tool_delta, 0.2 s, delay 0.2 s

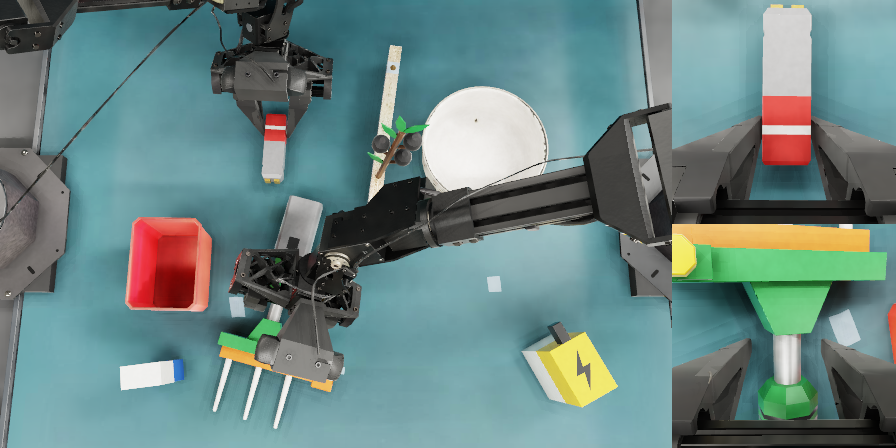R -77 766 43, -39 87 -30, -91 -32 25, 45. L -83 766 297, -5 84 -54, -100 -3 5, 28. Camera 791, 0 98 20, 100 0 0

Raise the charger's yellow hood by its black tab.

R515508465495506499501 L500500500500500500488
